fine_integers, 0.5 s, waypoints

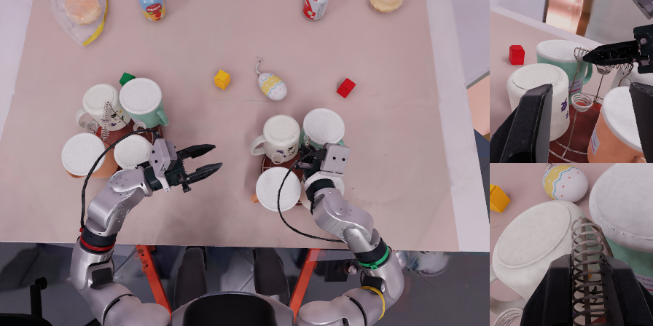R 354 -165 156, 88 11 -45, -5 -95 -32, 14. L 317 38 227, 35 -94 -3, -91 -35 23, 39. Camera 137 -5 853, 26 -3 -97, -2 -100 2
35388,-16534,15641,-24626,3009,-14775,1404,31653,3791,22701,15544,-8299,12849,3896

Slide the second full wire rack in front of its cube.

37389,-26403,18600,-23623,3954,-15822,0,31642,3800,22706,15541,-8308,12844,4042
